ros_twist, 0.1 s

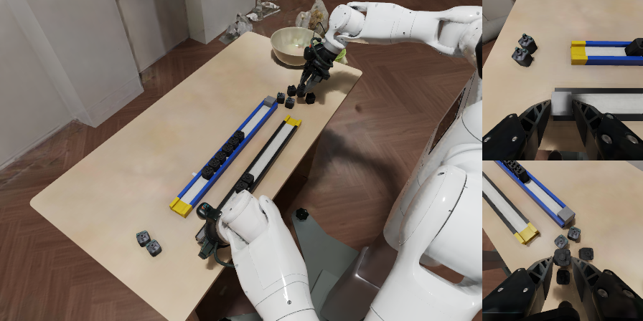R 483 -376 72, 28 34 -90, 77 -64 0, 30. L 395 270 34, 50 4 -87, 9 -100 0, 33. Camera 117 498 799, 37 -50 -78, -80 -60 0

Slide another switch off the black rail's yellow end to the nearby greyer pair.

right_twist: {linear: {x: 0.003, y: 0.006, z: -0.050}, angular: {x: -0.02, y: -0.03, z: 0.01}}
right_gripper: {position: 0.000}
left_twist: {linear: {x: 0.000, y: 0.000, z: 0.000}, angular: {x: 0.00, y: 0.00, z: 0.00}}
left_gripper: {position: 0.019}
